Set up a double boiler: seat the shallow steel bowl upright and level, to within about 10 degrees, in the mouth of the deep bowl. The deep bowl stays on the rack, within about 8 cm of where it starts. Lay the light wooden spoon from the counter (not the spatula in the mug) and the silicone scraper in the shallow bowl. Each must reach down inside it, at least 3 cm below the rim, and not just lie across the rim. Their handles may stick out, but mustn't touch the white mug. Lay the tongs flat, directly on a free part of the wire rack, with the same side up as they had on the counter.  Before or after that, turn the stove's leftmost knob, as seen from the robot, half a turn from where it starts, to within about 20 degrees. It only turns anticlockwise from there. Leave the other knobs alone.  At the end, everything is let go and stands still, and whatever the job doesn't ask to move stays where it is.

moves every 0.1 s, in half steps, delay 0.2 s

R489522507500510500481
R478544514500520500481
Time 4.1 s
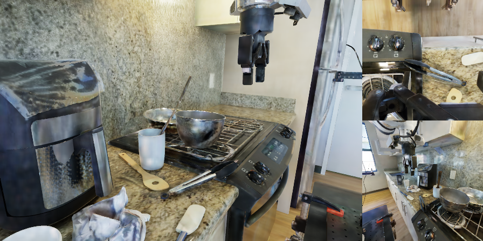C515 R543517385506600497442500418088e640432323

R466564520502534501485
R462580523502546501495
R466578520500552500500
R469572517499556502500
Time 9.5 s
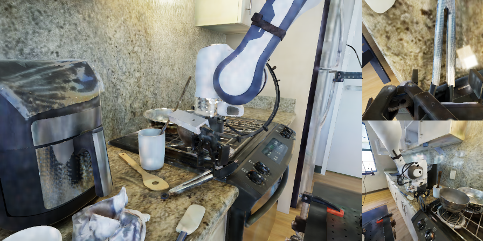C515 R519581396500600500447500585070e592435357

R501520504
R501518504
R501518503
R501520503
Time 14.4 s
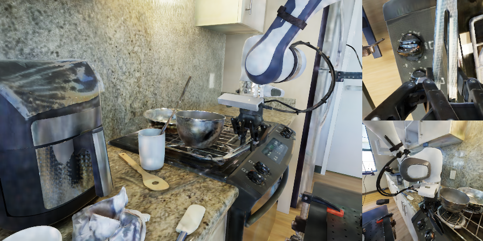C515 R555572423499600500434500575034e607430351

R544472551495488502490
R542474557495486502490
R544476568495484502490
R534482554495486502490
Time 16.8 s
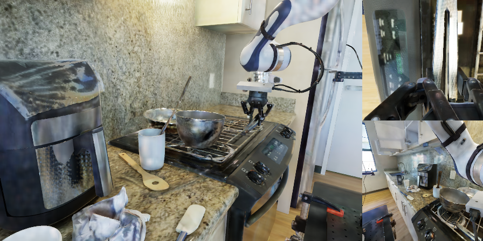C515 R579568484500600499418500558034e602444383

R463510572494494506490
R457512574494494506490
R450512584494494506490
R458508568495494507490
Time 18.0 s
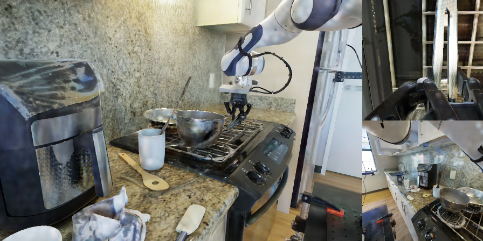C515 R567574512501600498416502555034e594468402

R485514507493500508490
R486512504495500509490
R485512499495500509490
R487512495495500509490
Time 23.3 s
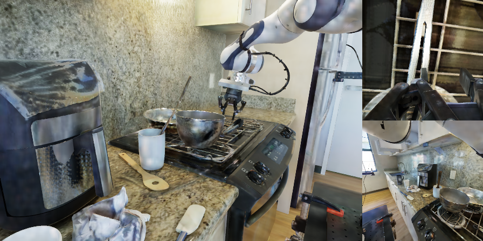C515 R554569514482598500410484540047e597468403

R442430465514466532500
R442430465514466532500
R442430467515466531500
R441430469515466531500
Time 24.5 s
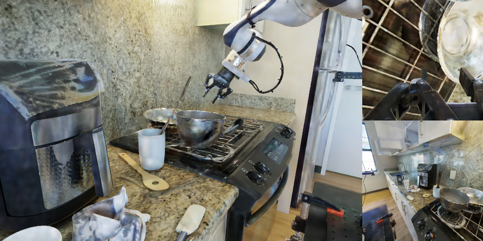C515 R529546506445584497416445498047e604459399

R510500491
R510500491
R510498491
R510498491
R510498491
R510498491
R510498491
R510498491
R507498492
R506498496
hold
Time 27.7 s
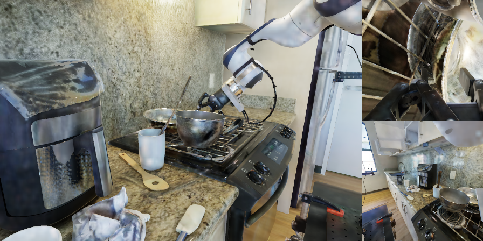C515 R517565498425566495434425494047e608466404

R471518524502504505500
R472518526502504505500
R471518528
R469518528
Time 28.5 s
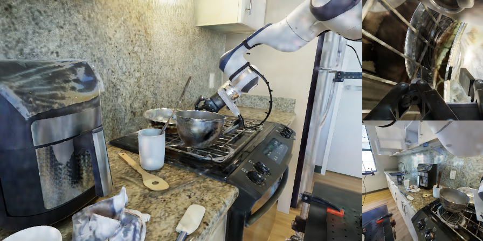C515 R512568497424565495436424494047e606469406

R484506528503504503460
R485506526503502503460
R485506525501502503466
R485506525501502503475
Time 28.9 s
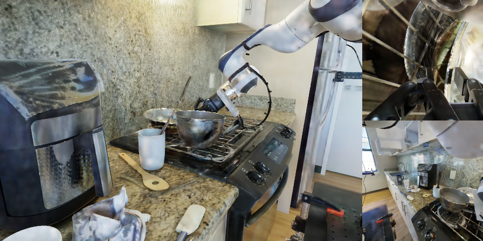C515 R511569497424565496436424494029e606469406

R486508523501502503485
R488512521502502501488
R491514520500502500488
R491516520500502500489
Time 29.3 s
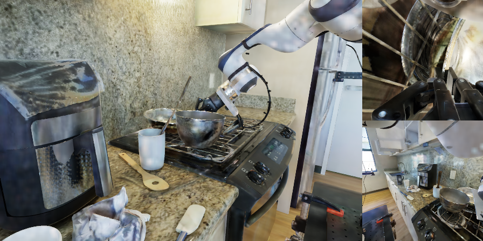C515 R511568498423564496436423493011e606469406

R491516520
R491516520
R491516520
R491516520
R492516518
R493516514
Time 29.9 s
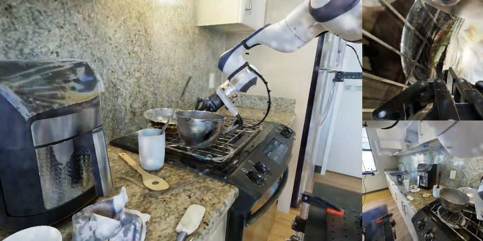C515 R511567498423564496436423493011e606470407

R497516509
R501516504
R502516501
R504516499
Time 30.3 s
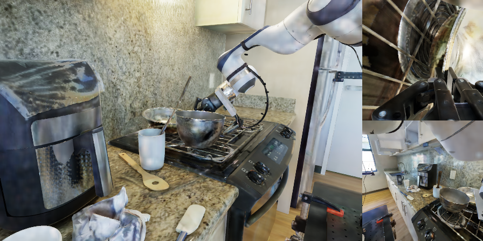C515 R509568500422563497437422493011e605472407

R504516499
R504516499
R500500506
R495484515
R484452541
R473422565496502492490
R480388563496500492490
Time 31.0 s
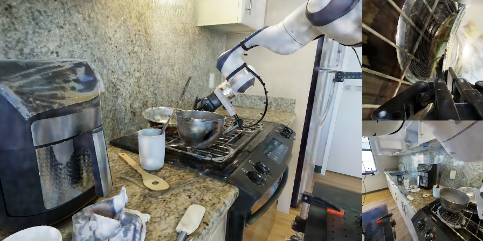C515 R508567502423563497437423493010e604472408

R492368552496500494490
R521362512
R551364475
R577372436495500496490
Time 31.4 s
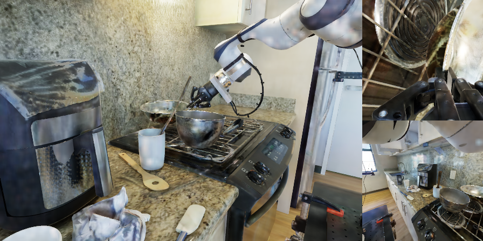C515 R506554510424565498435424493010e601473407

R594378406493500495490
R577410410493500495490
R572430402495500496490
R568446401
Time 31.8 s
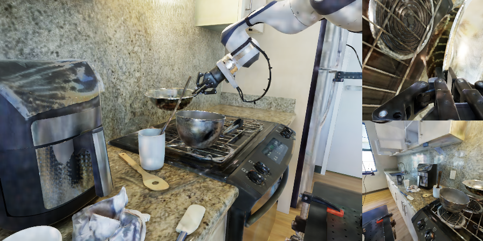C515 R513538508425566498435425493010e605463402

R570452395
R555460413
R559462410
R560466405498498499490
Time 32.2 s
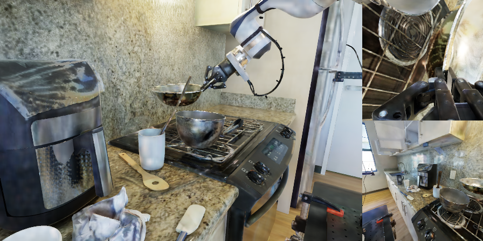C515 R522532499426567498433426495010e609452393

R568468396
R555470413
R559476410499498497490
R560482406
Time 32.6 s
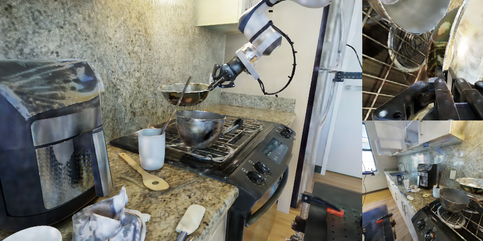C515 R528530491426567497433426495010e612445386

R565488398
R552486416
R546492416
R536494419
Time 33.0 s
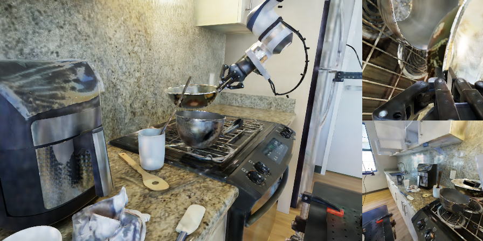C515 R537531481427568496432427495010e613439377

R532498420500498500490
R530498426
R525492439
R516490448
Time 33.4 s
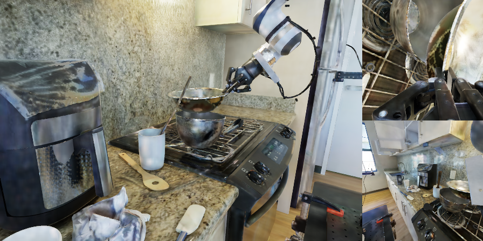C515 R541533474427569496431427496010e614436372

R509490456
R505492461
R504492465
R502494469
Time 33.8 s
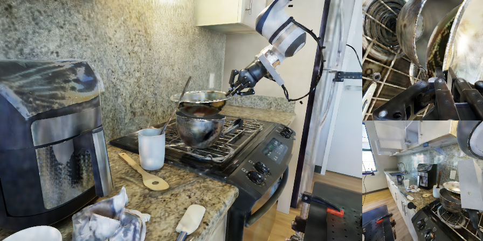C515 R543536468428569495431428496010e614434368

R502494471
R501494473
R500490477
R500488481
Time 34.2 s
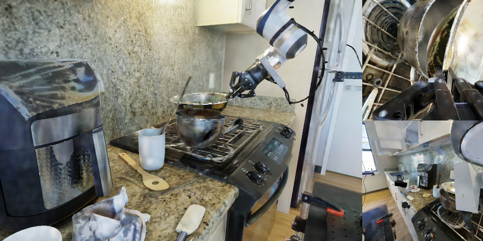C515 R543537465427568494432427496010e613434367

R501486485
R500486487
R500486487
R500486487
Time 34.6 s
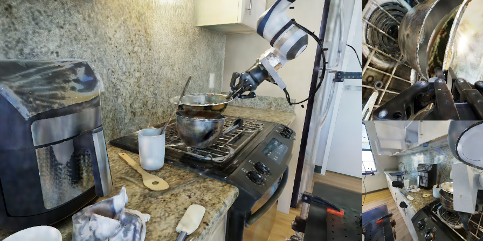C515 R543538464427568494432427496010e613434366

R500486487
R500486487
R499486491
R500490494
R499494497
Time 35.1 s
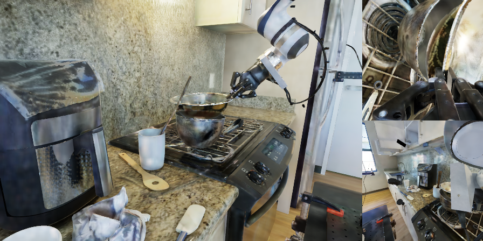C515 R543537463427569495432427495010e613433365

hold
hold
hold
hold
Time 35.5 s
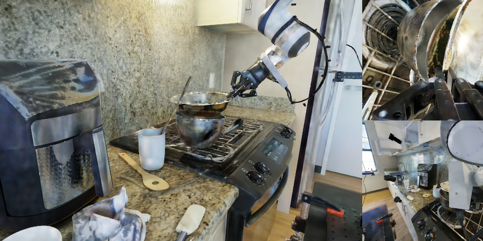C515 R543536462427569496431427495010e613433363

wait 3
R501504498
R499508496501500504490
R500510494
R501516490498500506490
R504518489498500506490
R503518491498500506490
R503518491497500508490
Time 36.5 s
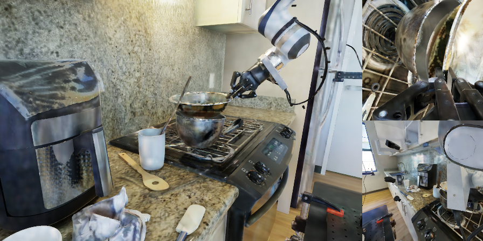C515 R543537461426567496433426495010e613433363

R503518491497500508490
R501518490497500508490
R501520490497498508490
R501520492497498508490
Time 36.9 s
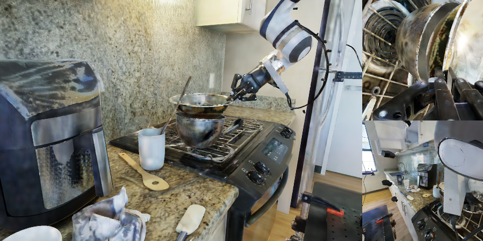C515 R543539460424565496435424495010e613433363

R502518494498498506490
R501520498
R500522500
R499522502
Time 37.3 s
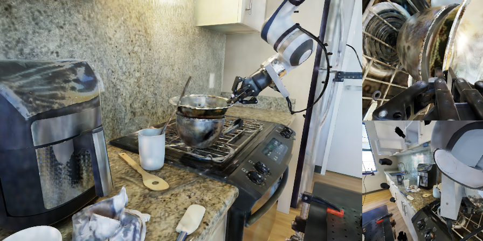C515 R543541458423563496437423495010e613433364

R501524503
R501526504
R501524504
R501526504
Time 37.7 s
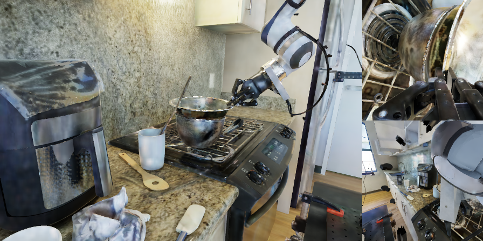C515 R543543458422563496437422495010e613433365

R501528504
R500500500500500500490
R500500500
hold
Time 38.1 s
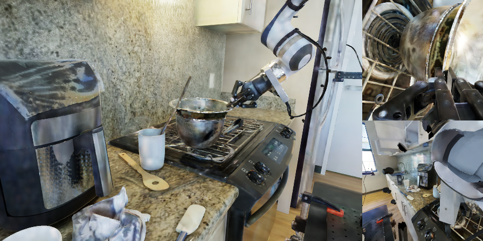C515 R543544458422562496438422495010e614434366

hold
R500500500500500500528
R501500498500500500528
R501500498500500500527
R501502498500500500518
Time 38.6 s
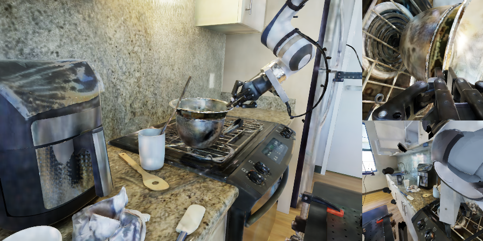C515 R543544458422562497438422495010e614434366

R501504496498498499508
R501506496
R501508496
R501508496
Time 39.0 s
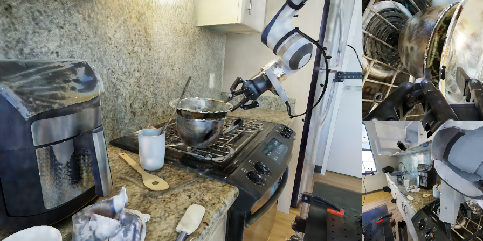C515 R543544459421562497438421495038e613433365

R501508496
R501508496
R501508496
R501508496
R521492495
R540476495
R547466468504492489512
R546456440509488480512
R534460431508488477509
R518470411509488474500
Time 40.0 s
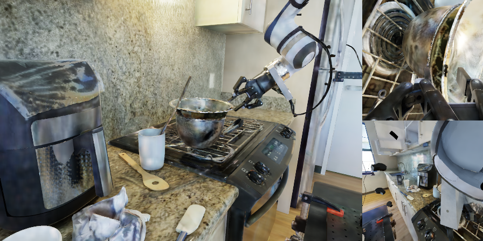C515 R546543459422563497438422494040e614433365

R506482398510486470500
R499492400510488470500
R490500401514488467500
R485506404517490463500
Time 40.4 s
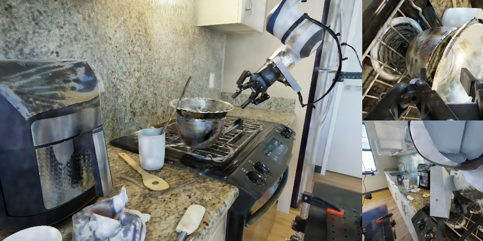C515 R549538448431572494430431483050e612430351

R483510409519490464500
R476512411520490467500
R471514414522490467500
R467518417522490467500
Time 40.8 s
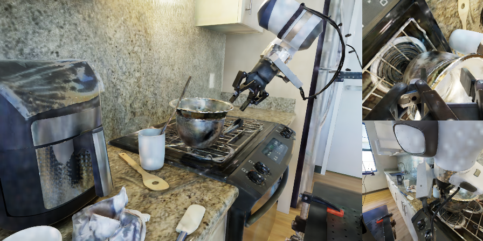C515 R544539434442581494423443471050e609428337

R480512440517494474500
R477514445519494477500
R470516447519494477500
R459520441521492476500
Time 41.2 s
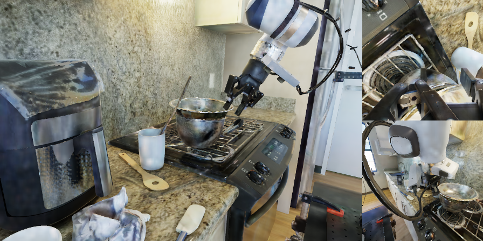C515 R538541422454589497419456461050e608429326

R463518449518494479500
R457518453517494481500
R451522458517494481500
R441526456520494479500
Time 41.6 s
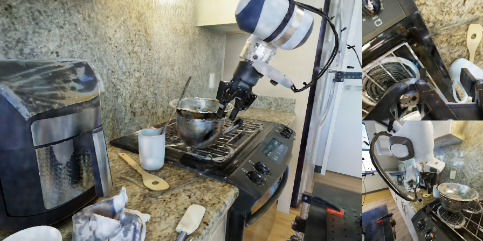C515 R531544413462593502418468453050e607430320

R447524465516496484500
R439528468513496486500
R432532476513496487500
R419538478513496487500
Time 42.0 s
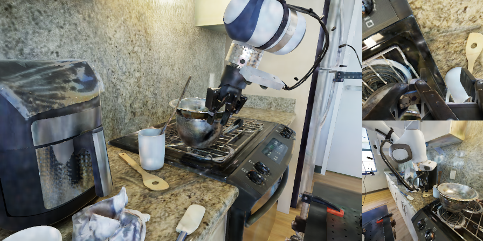C515 R524547407470595508418478447050e605431318

R425530485509496493500
R415530490506498496500
R408530496505498498500
R403532498503498499500
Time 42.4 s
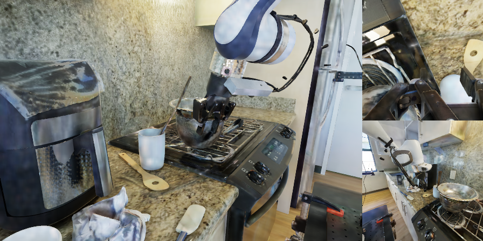C515 R517553402478596514418490443050e601431321

R412520497
R424506499497500508500
R428496505499502510500
R429498503499502508500
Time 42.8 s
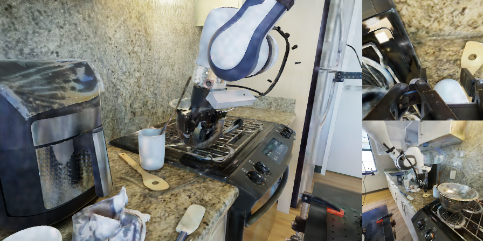C515 R507560400484597518420498440050e595431332

R415508502502500507500e429526484
R401516504505500504500
R412516510508498501500
R408528515511498498500
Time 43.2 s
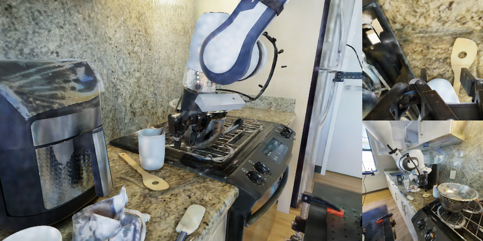C515 R500562399481597515420494440050e591432337

R406532516512498496500
R404530515510496497500
R407524517509496499500
R421514513506498500500
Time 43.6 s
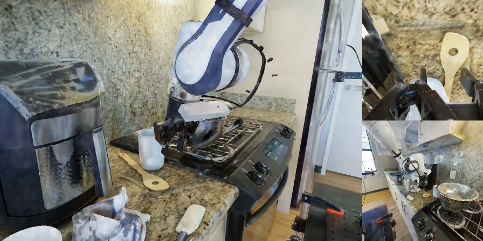C515 R492566398482597518420496440050e580437332

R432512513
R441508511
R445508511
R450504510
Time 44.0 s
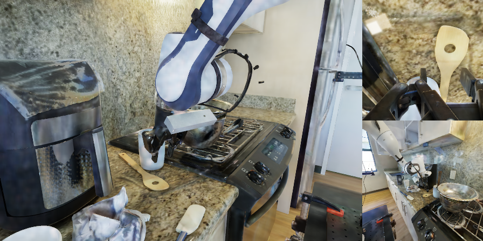C515 R484573400485596522421502439050e570444328

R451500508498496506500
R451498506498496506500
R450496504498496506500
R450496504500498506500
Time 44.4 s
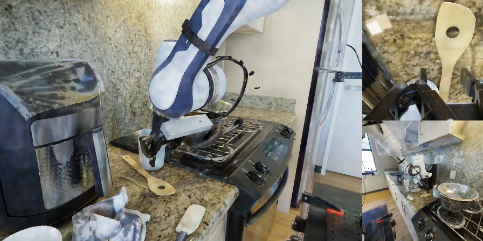C515 R483577401486597522421503439050e566447328

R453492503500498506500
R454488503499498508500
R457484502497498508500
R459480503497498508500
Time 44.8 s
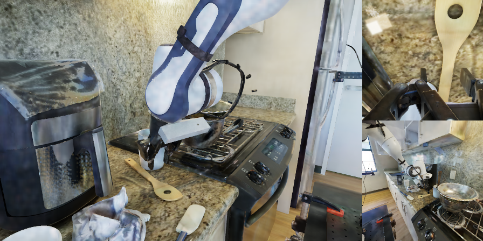C515 R482579401487597522421503439050e564448328

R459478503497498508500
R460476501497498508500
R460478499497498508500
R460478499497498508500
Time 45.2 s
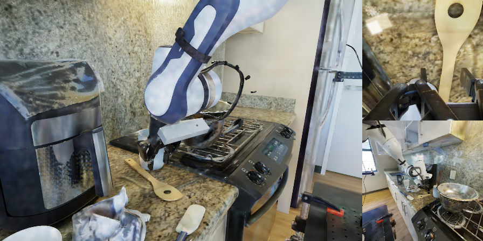C515 R481579401487597523421504439050e563449328

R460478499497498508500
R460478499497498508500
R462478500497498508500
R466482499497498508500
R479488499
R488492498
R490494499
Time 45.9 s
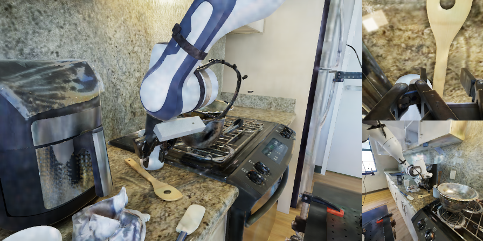C515 R478577401484596522421501438050e563449329

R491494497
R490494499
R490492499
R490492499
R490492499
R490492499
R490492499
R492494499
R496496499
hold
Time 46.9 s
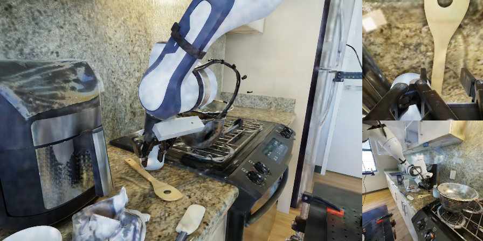C515 R477577401483596522421501438050e563449329

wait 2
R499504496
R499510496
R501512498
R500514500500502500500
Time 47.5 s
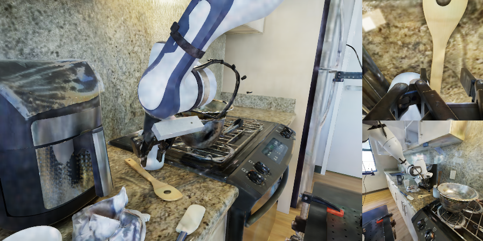C515 R476577401483596522421500438050e563449329

R499516502
R499518504
R499520504
R496522505504502499500
